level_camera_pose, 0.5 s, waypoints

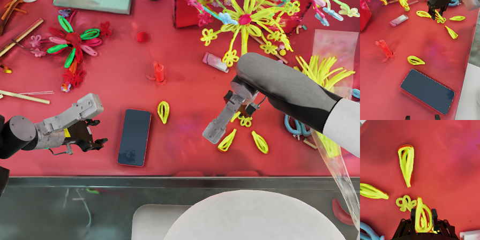R 158 1086 317, 0 100 0, -78 0 62, 27. L -209 1001 233, 51 83 24, 42 0 -91, 44. Camera 1138, 0 97 26, 100 0 0
R540771329500600500422500562027 L448750308551583524542500409044

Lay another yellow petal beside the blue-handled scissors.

R562774331500600500471500596009 L468757319536593494481501402045
